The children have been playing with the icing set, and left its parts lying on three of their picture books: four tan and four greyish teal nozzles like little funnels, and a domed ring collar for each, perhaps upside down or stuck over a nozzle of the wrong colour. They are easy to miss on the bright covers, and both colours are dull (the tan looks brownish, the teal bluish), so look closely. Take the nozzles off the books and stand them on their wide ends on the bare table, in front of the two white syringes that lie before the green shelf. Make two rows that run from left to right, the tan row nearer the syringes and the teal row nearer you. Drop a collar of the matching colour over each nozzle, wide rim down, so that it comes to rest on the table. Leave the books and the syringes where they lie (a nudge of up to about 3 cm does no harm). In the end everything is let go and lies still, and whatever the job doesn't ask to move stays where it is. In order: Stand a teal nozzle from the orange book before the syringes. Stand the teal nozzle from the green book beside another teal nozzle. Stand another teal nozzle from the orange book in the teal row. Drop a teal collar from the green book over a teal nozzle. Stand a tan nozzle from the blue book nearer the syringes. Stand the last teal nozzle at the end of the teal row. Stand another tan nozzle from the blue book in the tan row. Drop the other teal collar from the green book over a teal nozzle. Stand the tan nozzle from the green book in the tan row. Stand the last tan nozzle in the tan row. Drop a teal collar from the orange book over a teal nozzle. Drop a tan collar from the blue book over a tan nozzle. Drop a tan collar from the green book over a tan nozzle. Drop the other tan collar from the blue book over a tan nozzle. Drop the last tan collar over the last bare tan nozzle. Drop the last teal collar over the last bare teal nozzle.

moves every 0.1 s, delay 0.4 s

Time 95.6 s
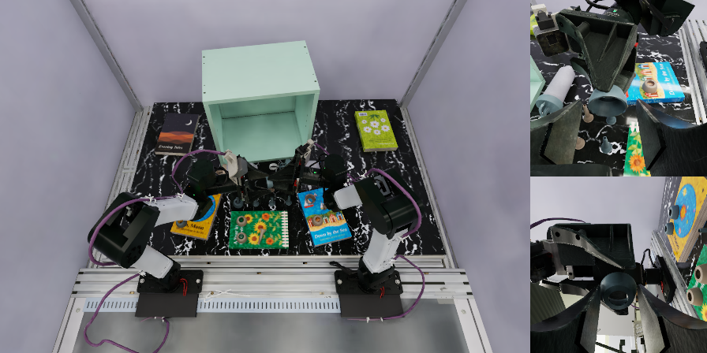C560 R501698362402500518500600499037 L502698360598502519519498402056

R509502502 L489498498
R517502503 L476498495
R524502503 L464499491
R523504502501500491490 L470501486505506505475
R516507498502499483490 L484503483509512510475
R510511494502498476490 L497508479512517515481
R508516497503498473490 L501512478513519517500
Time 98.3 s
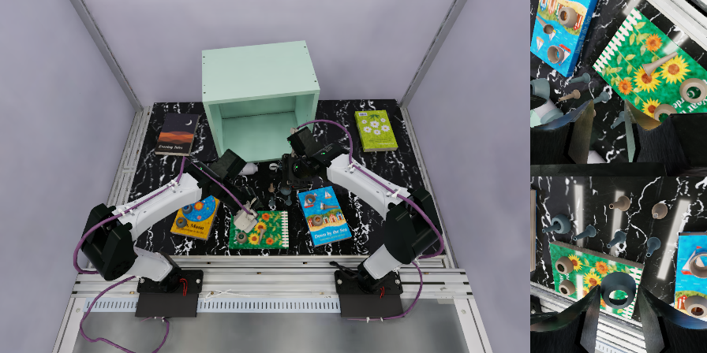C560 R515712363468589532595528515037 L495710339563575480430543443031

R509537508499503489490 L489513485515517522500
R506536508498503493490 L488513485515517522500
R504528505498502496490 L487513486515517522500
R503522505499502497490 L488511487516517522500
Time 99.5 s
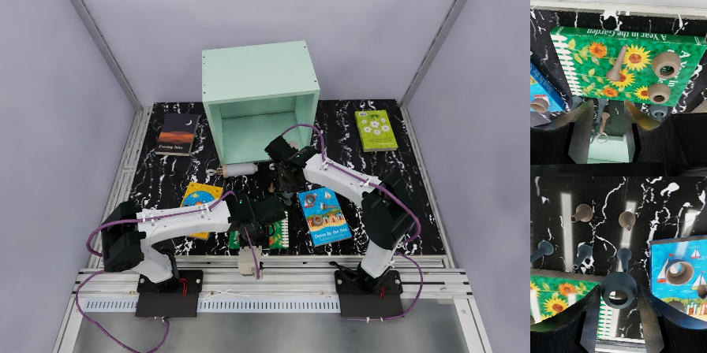C560 R517721365492593536599503515037 L495719326510599503401510501031

R505514500498502497490 L491516499501502507500
R504511500498502497490 L490518498500502507500
R504511500498502498490 L489519497500502507500
R504510500498502498490 L489519497500502507500
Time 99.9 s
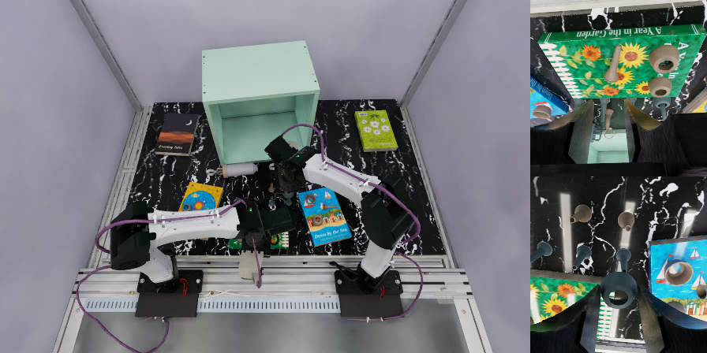C560 R517722365493593536599502515037 L495721326505600508400505506031

R504510500498502498490 L489518497500502507500
R503510500498501498490 L489514496500502506500
R504510500498501498490 L488512496499502506500
R504510500498501498490 L487510496499502507500
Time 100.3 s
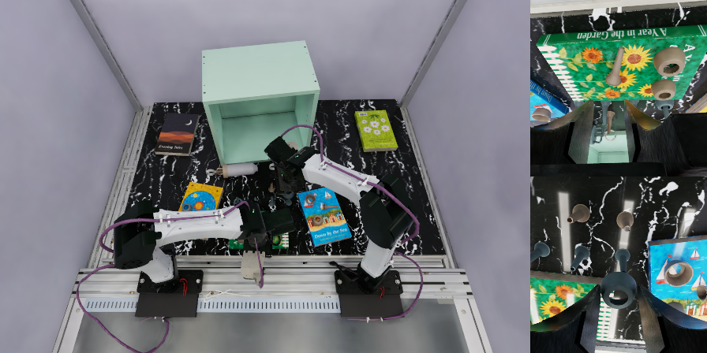C560 R517722365493593536599501515037 L496724327505599509400504506031

R503510499498501498490 L487509495499502507500
R503510499498501498490 L486509495499502507500
R503510499498501498490 L487509495499502507500
R504510500498502498490 L487509495499502507500
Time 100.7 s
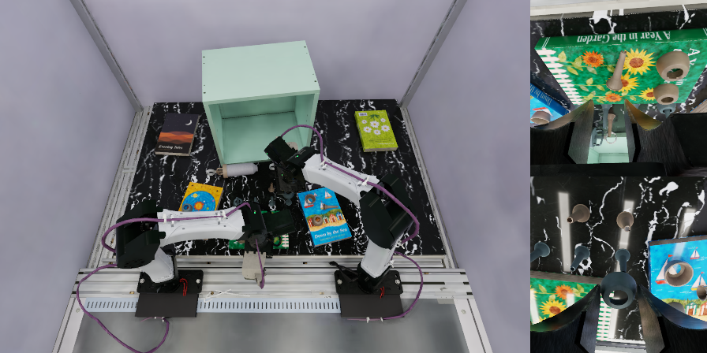C560 R517722365493593536599501515037 L497725327505599509400505506031

R504510500498502498490 L487509495499502507500
R503509499498501498490 L487509495499502507500
R503508499 L487509495499502507500
R503508499 L487508496499502507500
R503508500 L488506496500502506500
R502508500 L492503497500502504500
R502507500 L493501497500501503500
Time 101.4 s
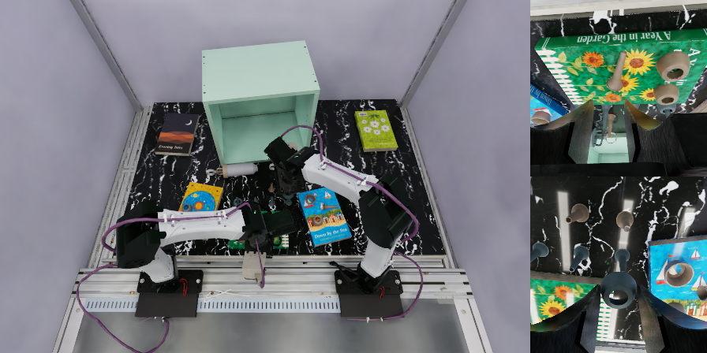C560 R517723365494593535599501515037 L496726327504600509400504506031

R502507500 L494501498
R502507500 L495500498
R502507500 L495500498
R502507500 L495500498
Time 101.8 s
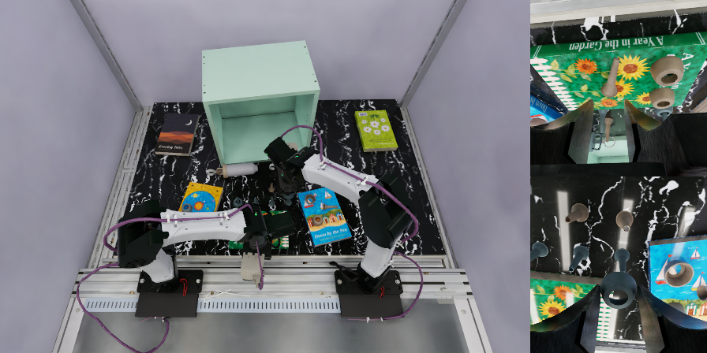C560 R518723365494593535599501515037 L495727327502600509400501507031

R502507500 L495500498
R502507500 L495500498
R502506500 L495500498
R502504500 L496500499
R502502500 L497500500
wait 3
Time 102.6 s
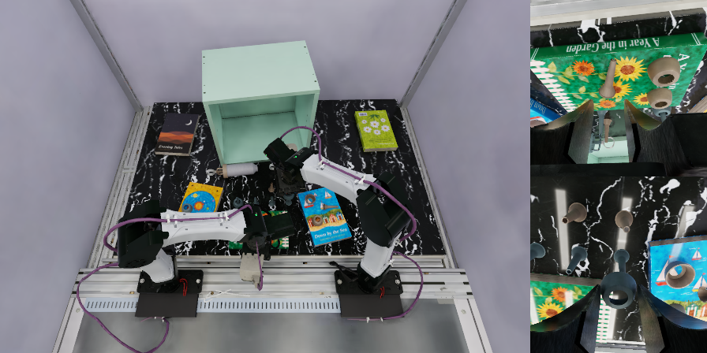C560 R518725365495594534599500515037 L494727326500600509400499508031

hold
R502508502 L499508499
R503514504 L500514499
R504518505 L502517498
R502515506 L506513500
R500508505 L509511501501500496500
R498501504 L509510502501500496500
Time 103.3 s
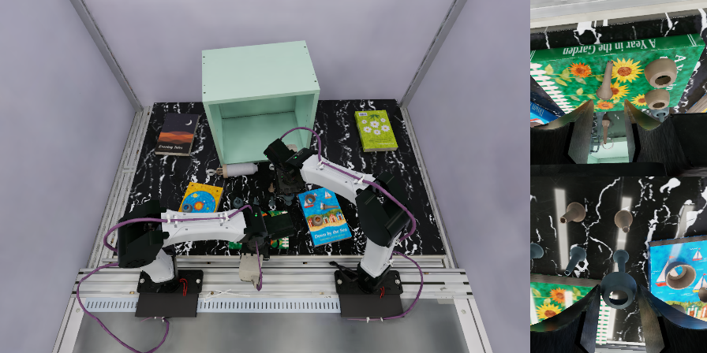C560 R518726365495594534599500515037 L492729326498600508400497508031

R498499503 L509511502501500496500
R499499502 L509510502501500497500
L509510502501500497500
L509509501501500497500
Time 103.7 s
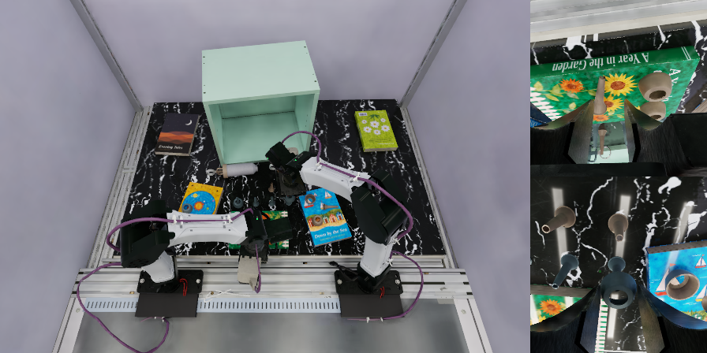C560 R519730366496594534599500513037 L491733325497600508400496508031

L508509501500500497500
L508506501500500497500
L508504501500500497500
L507502501500500497500
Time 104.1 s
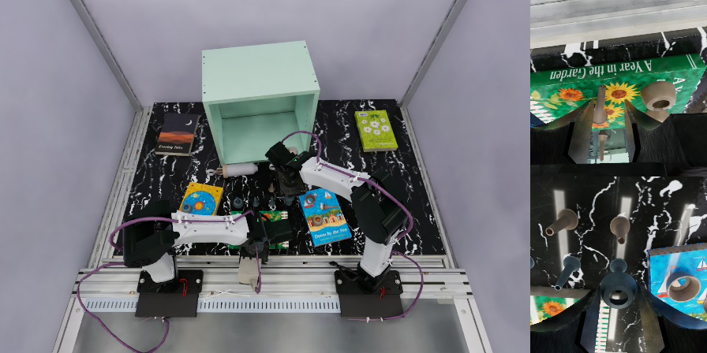C560 R519730366496594534599500513037 L492736325496600508400496508031

L507501501500500497500
L506501501
L506501501
L506501501
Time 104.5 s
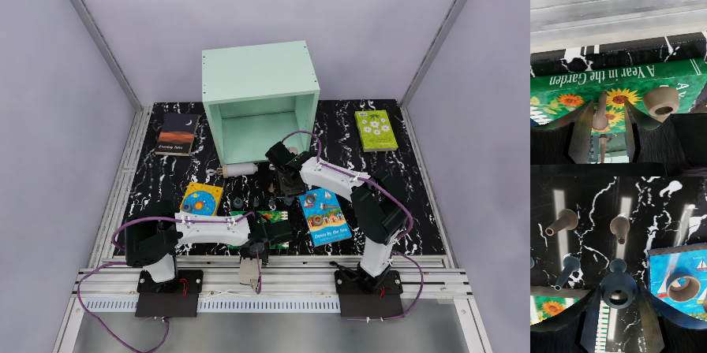C560 R519730366496594534599500514037 L492737325497600508400496508031

L506501501
L506501501
L505501501
L504501501
L502501500
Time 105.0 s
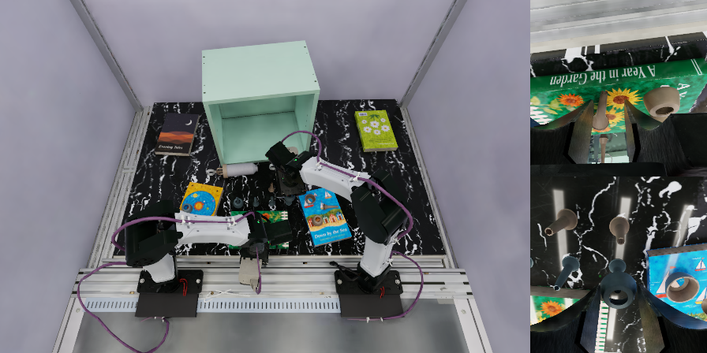C560 R519730366496594534599499514037 L492737325497600508400496509031

hold
hold
hold
R499507500
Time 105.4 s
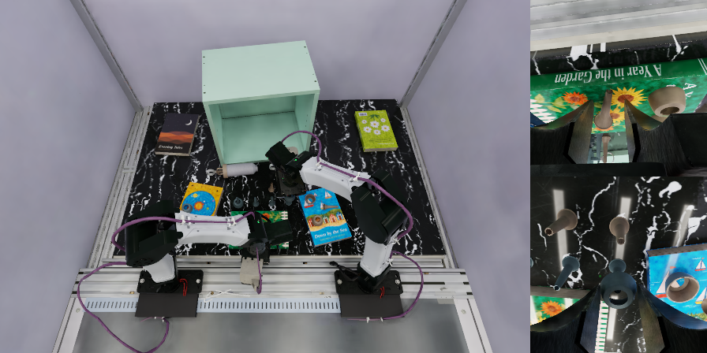C560 R519730366496594534599499514037 L493737326499600509400498509031

R499515501
R499523500
R501530498
R502528498
R500522499
R499514500
R499509500
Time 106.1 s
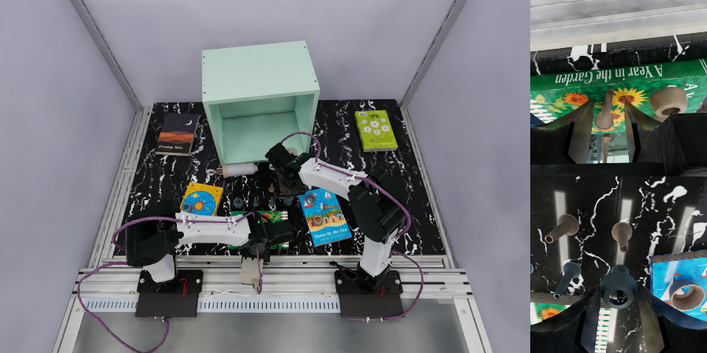C560 R519735367496594534599500514037 L494737326499600509400498509031

R500506499501500500514 L500500500500499500475
R502505497500500500511 L500500500500499500475
R503505496499500499510 L500500500500499500483
R503505496
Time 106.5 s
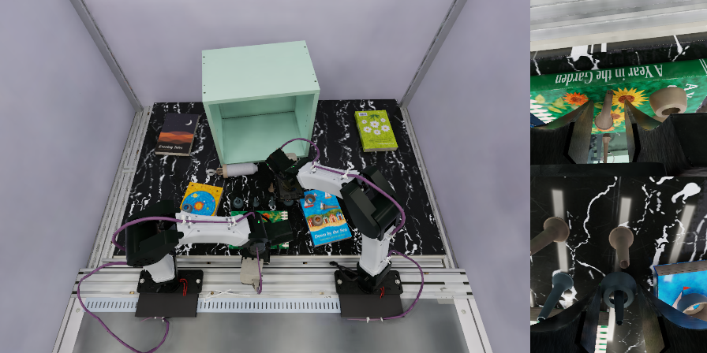C560 R518740367495594535599500514037 L494737326499600509400498509031

R503504496
R503504496
R503492496 L499494500
R503480496 L499488500
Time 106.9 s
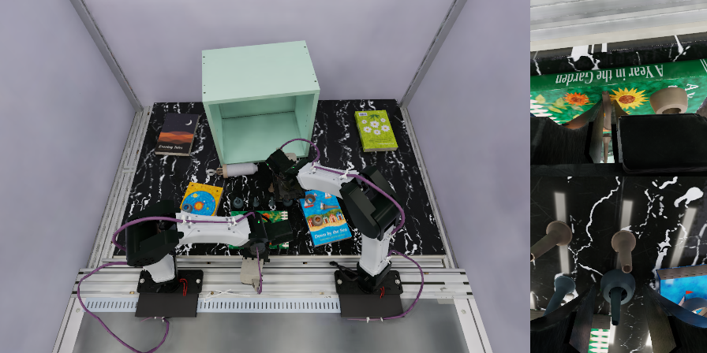C560 R518740367495593535599500514048 L494737326499600509400498509009

R503458496 L500474500
R501436498 L501460501
R505433497499508502479 L502449505497494494500
R512439493497515504479 L501444509493488488500
R524461486494522504484 L495446515489483485500
R530478482491526504500 L491449519486480484500
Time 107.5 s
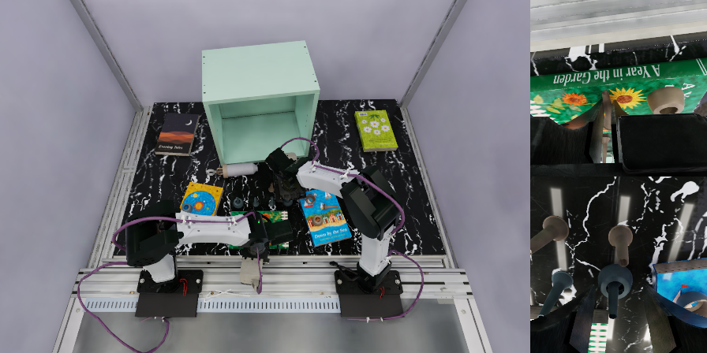C560 R518735367497594533599499514048 L493736325497600508400496508009

R529487481490527505500 L492457520485480483500
R527489481491528506500 L494463517484481483500
R527491480491528506500 L496472515484482482500
R527494478491528506500 L498476515484482481500
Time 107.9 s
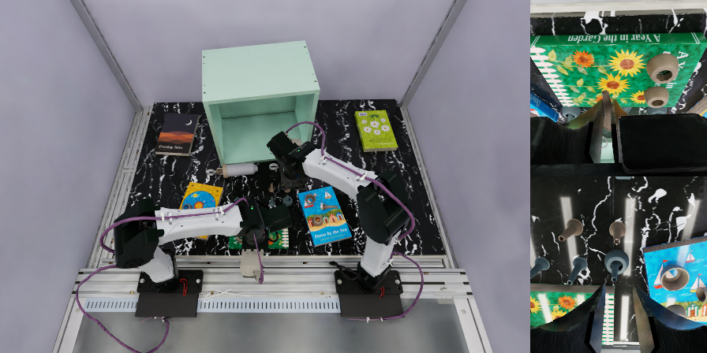C560 R521722368498594533600503499027 L493722330507600502400507495009

R527495478490528506500 L500480516485482479500
R526495478490527507500 L502481517485482478500
R525495478491527507500 L504482518486481477500
R525495478491527507500 L505483519487481477500
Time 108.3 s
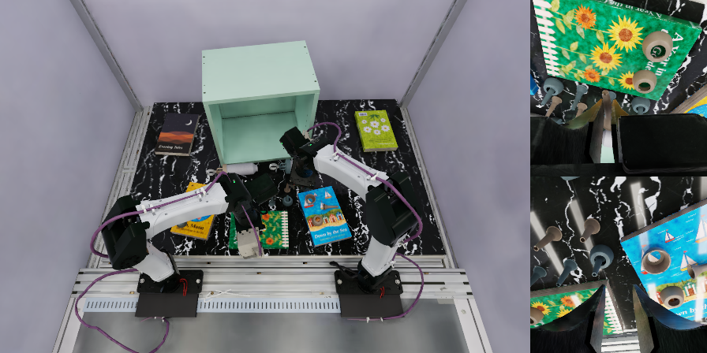C560 R529720367501596527596507473027 L488717337520598491405516473009

R524495477491527507500 L505484519487481477500
R524495478491528507500 L504486519486482477500
R524496478490528506500 L504487519486482477500
R523496478490527506500 L504489519486482477500
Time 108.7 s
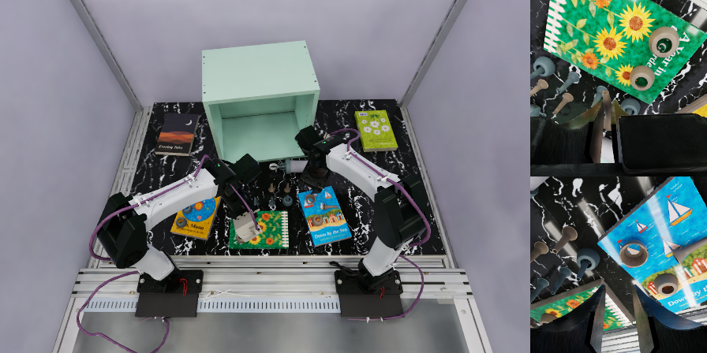C560 R537720365501598520585510449027 L485716344536592484417525451009

R523496478490527506500 L504491519485482478500
R523497477490527507500 L504492520485481478500
R522496476489527507500 L504492522485481478500
R521496476489527507500 L504490522485481477500
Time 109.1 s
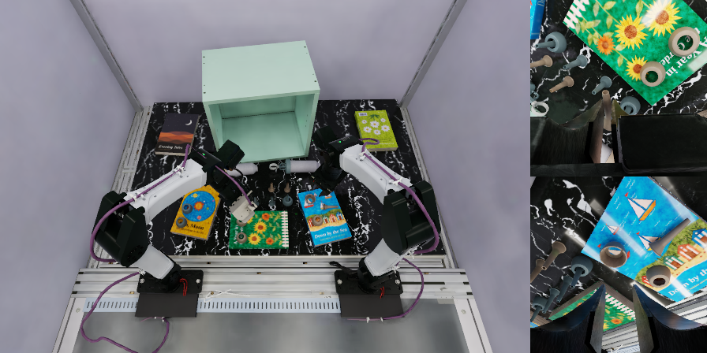C560 R545720363500599514566511426027 L483714352557581484436531430009

R520497476489527507500 L504489523486481477500
R520499476489527507500 L504488524486481477500
R516502477489527507500 L503488524486481477500
R511505478489526507500 L503487526486481477500
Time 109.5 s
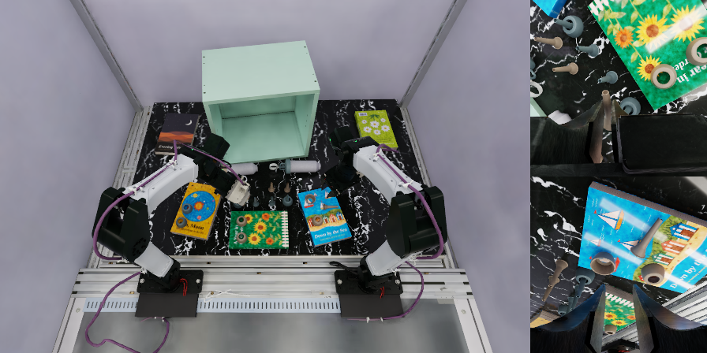C560 R552719362497600509547510412027 L481715357569571487454529416009

R504515483491519506500 L502487527486481477500
R499523488493512504500 L502486528487481477500
R496523493496506503500 L501487528488481477500
R495521498497504502500 L501487529488481477500
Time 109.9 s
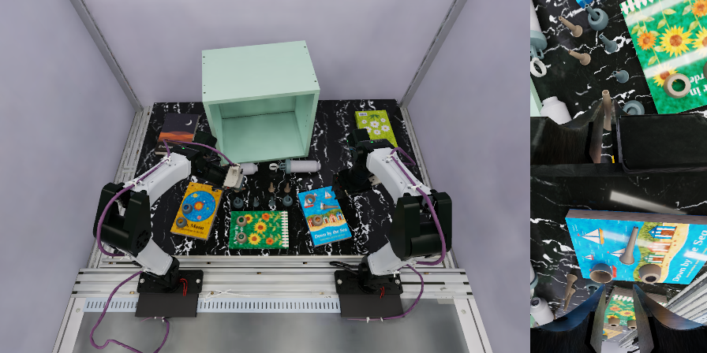C560 R559720360493600504522505403027 L479715364581558494478522405009

R496515498498503502500 L501494526489481477500
R497509496497502501500 L502500524490482477500
R497505493497502501500 L504496518495488482500
R497503492496502501500 L505494516500494486500
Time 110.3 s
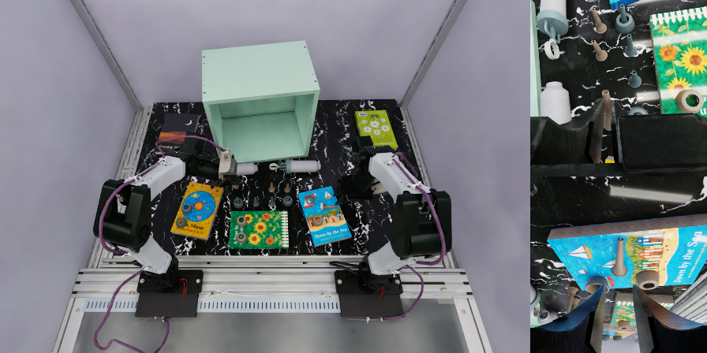C560 R559726358491600500514501401027 L477717371589544506502509400009

R497503491496502501500 L505490515506498490500
R497503490496502501500 L503494511507500492500
R497503490496501501500 L501500506505501494500
R497503489495501501500 L501499505505502495500
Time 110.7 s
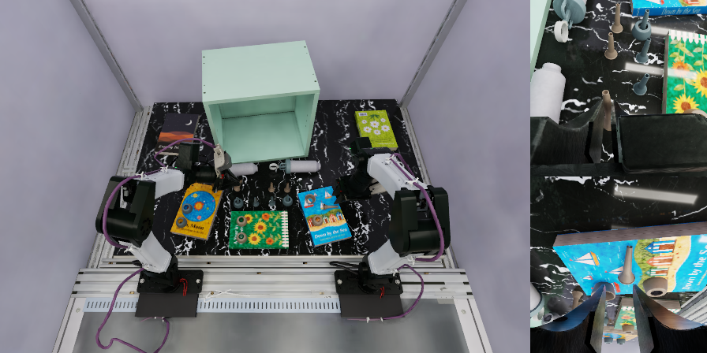C560 R559728360491600502513503401027 L477722374593534517520494402009

R497503489495501501500 L501497505506502496500
R497503489495501501500 L500497505506502496500
R497503489496501501500 L500498504505502496500
R497503490496501501500 L500499503505502496500
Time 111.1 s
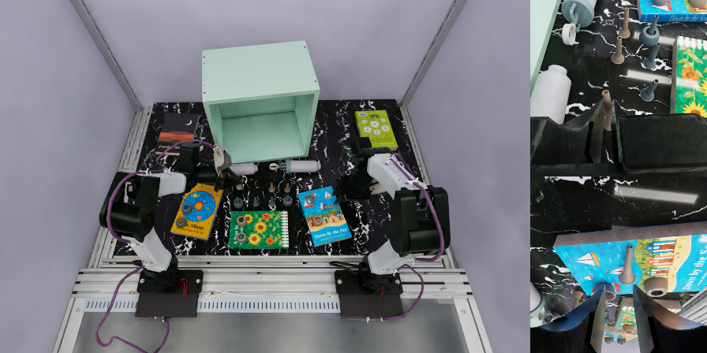C560 R559728360491600502513503401027 L478725375593531518521494402009

R498503490496501501500 L500496503505502496500
R498502491496501501500 L500493503505502496500
R498502492497501501500 L500490504505502496500
R498502492497501501500 L500490503505502496500
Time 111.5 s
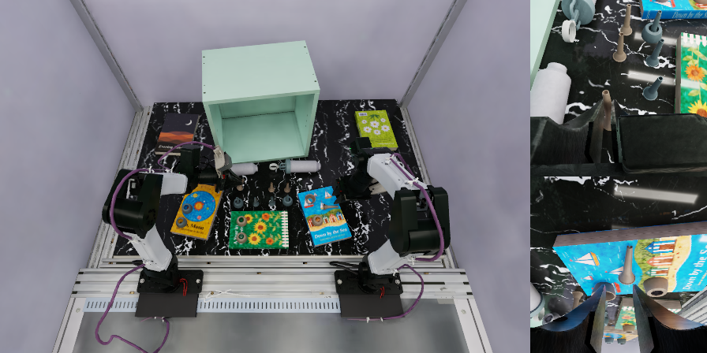C560 R559728359491600501513503401027 L478727376593531518521495402009

R498502492497501501500 L500490503504502496500
R498502492497501501500 L500490503504502496500
R498502492497501500500 L500491503504502497500
R498502492497501500500 L500491503504502497500
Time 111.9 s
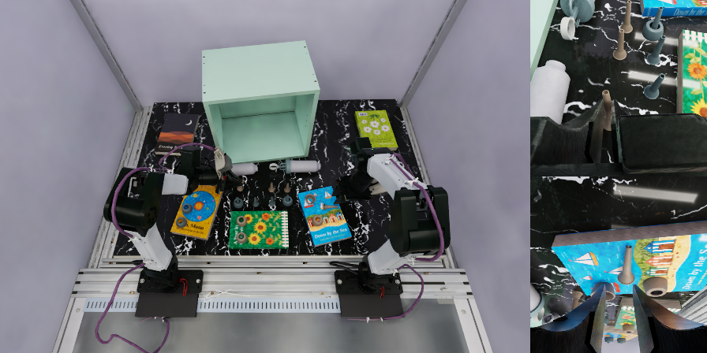C560 R559728359491600501513503401027 L478728376593530518521496402009

R498502493497501500500 L500491503504501497500
R499501493 L500491503504501497500
R499501493 L500491503504502497500
R499501493 L500491503504502497500
